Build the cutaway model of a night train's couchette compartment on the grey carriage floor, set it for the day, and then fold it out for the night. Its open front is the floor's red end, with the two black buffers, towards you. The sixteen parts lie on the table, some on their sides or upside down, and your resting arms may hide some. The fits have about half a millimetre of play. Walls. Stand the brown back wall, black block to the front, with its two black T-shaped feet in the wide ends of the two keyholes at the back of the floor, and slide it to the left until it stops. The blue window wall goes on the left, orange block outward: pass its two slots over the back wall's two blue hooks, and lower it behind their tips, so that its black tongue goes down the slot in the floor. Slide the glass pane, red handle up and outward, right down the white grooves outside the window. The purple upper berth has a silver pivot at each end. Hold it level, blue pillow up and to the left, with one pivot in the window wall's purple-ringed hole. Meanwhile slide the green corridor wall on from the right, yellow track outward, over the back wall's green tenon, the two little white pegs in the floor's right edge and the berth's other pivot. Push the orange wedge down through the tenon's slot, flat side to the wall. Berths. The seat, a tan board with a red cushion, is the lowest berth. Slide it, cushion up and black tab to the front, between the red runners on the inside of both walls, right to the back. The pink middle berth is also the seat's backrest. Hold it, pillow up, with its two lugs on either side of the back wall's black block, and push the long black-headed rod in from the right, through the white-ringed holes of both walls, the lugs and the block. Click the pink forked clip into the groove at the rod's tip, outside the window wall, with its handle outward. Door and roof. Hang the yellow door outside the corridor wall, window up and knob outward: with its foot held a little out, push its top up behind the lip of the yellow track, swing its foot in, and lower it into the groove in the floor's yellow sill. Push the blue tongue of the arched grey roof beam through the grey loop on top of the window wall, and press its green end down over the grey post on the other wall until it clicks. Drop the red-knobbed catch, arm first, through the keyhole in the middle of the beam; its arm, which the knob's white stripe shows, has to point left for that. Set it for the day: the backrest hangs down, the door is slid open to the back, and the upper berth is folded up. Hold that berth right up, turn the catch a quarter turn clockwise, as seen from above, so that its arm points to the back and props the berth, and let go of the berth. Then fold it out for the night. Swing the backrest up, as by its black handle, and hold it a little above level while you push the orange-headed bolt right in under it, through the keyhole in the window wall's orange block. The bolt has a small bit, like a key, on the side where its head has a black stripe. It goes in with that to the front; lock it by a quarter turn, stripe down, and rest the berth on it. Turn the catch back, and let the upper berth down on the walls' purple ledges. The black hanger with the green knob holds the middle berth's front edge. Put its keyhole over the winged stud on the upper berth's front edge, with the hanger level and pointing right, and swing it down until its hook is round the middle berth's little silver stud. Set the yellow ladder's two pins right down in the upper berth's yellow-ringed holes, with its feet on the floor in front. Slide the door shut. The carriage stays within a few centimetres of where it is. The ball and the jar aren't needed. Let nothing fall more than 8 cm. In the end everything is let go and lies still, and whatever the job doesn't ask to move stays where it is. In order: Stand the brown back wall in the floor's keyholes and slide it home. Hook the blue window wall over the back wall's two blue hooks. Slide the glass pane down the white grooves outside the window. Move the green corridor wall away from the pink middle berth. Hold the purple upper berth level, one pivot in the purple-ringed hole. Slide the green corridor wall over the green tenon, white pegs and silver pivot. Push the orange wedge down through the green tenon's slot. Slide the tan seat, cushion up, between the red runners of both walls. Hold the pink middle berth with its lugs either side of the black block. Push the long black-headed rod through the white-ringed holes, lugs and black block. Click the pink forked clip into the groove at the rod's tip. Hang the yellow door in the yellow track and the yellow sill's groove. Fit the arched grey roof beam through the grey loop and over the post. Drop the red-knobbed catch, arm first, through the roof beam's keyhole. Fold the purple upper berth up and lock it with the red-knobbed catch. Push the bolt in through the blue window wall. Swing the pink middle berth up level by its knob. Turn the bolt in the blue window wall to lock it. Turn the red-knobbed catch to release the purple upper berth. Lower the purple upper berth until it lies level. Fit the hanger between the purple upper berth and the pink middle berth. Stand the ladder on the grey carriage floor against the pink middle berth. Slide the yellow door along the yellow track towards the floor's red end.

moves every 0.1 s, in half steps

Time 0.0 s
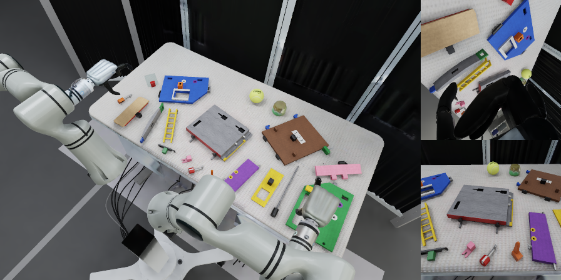C556 R578704334484577562551453572104e550635262 L411695453570571507550444567102e352630399

R502504516498502504460
R505508533497506506460
R507510555497508508460
R507516567497510512472
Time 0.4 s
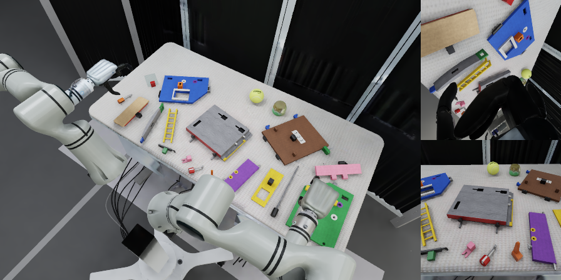C556 R579706342483578560557457570041e551635265 L411695453570571507550444567102e352630399

R505514569497510514489
R505516569495512514500
R507516573495512514500
R505516575497510514500
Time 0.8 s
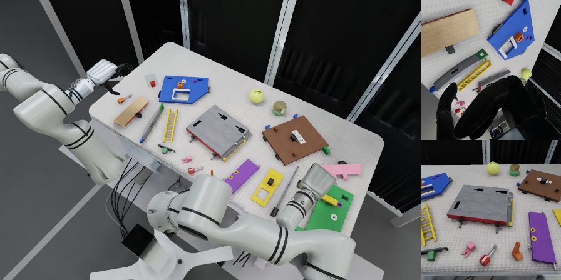C556 R581710356482579559566465567034e555638274 L411695453570571507550444567102e352630399

R503510551499506510500
R501510550497508510500
R506516561495510512500
R502514577496510516500
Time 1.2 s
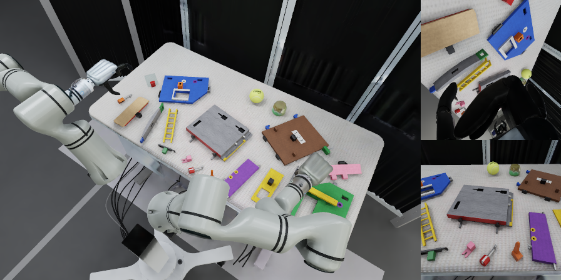C556 R582712367480579558573473563034e557640283 L411695453570571507550444567102e352630399

R505512549497508510500
R503510551497508508500
R508516561495510510500
R504514577497510514500
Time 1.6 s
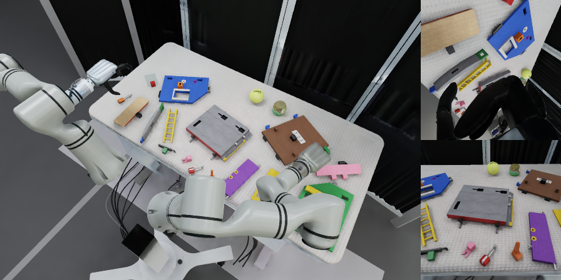C556 R584715379478580557578480559034e558642294 L411695453570571507550444567102e352630399

R501510550497506510500
R499510552497506510500
R506516561495510512500
R502514577497512514500
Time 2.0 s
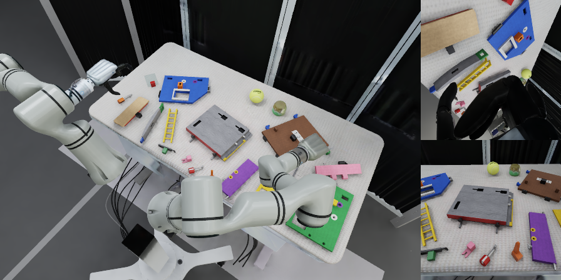C556 R586718390477580556583487554034e557643306 L411695453570571507550445567102e352630399

R501510552497508510500
R499512552497506510500
R506516559495510510500
R499514566497508512500
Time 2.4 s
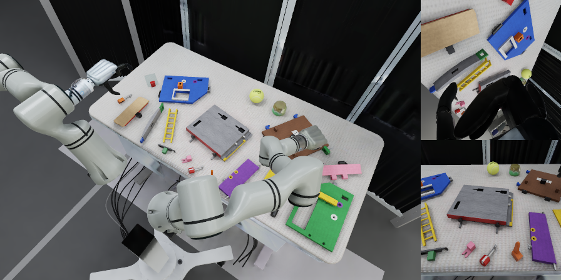C556 R588721401475580555587494548034e553644317 L411695453570571507550445567102e352630399

R495512552499506510500
R496514538499504508500
R497518530497504506500
R497518526498504504500
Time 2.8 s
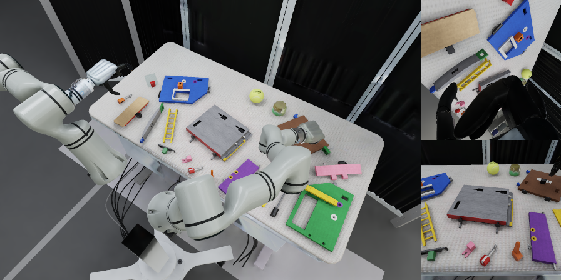C556 R588724408474580554589499545034e549646325 L411695453570571507550444567102e352630399

R496514524500502504500
R496510520
R498508516500502504500
R497506510
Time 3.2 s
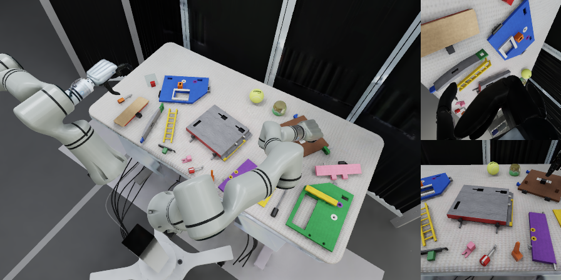C556 R588726411473579555590501543034e546647329 L411695453570571507550444567102e352630399

R495508508
R496512504
R495514506
R497510506
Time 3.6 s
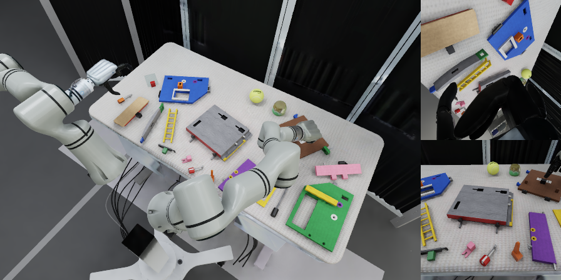C556 R588728412472579555590502543034e545649330 L411695453570571507550444567102e352630399

R498504504
hold
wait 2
R498514504
R498526504
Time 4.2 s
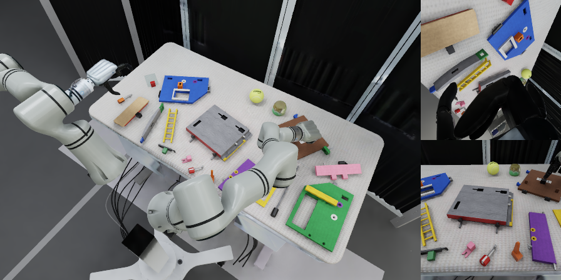C556 R588730413473579555590501543034e544650331 L411695453570571507550444567102e352630399

R496528504
R498514504
R498512502
R498512502
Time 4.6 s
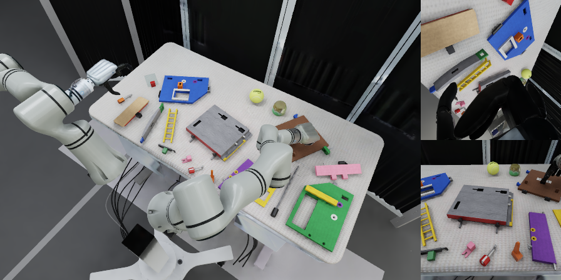C556 R587734413472579555590502543034e541653332 L411695453570571507550444567102e352630399

R496514502
R498514504
R498514502
R498514502
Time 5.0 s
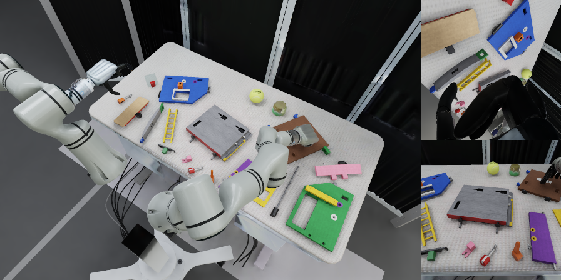C556 R587736413472579555590502543034e540655333 L411695453570571507550444567102e352630399

R498508502
R498504502
hold
R500500500500500500467
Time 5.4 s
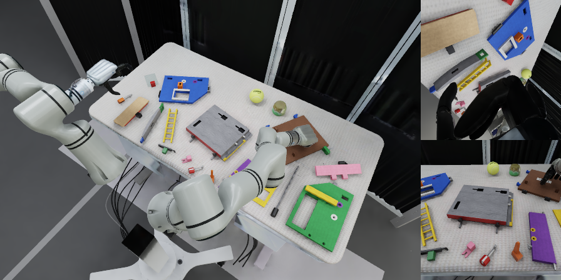C556 R587737413472579555590502543024e539656333 L411695453570571507550444567102e352630399

R500500500500500500467
R500500500500500500490
R498500500500500500490
R498500500500500500490
hold
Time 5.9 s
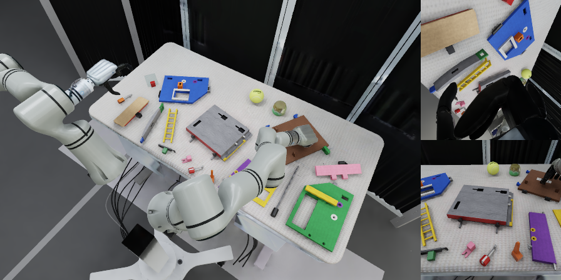C556 R587737413472579555590502543015e539655333 L411695453570571507550444567102e352630399

hold
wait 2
R500490500 L502500498500500500460
R500480500 L506500497502502500460
R504454498498500498490 L521504488506508505460
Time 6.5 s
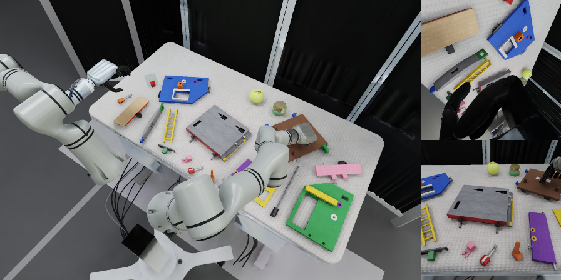C556 R586734414471579554590502544015e541653332 L412695453569572508551444566053e352631399

R506436499498498498490 L534506479511512507474
R500426502500492498490 L549508471513516507490
R494426501500488498490 L558510466515518508500
R494436501500488500490 L553508469513518507500
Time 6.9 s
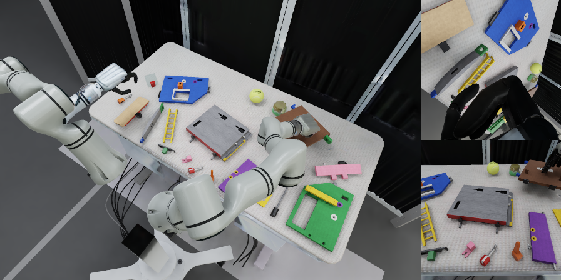C556 R583720415468580551586502551015e548643328 L422697447565575508561442553033e354634400

R487440505500484500490 L556510467513518507500
R475440508500478500490 L560512466517518510500
R473444509500478500490 L558512466513518509500
R475446510502478498490 L556510465513518509500
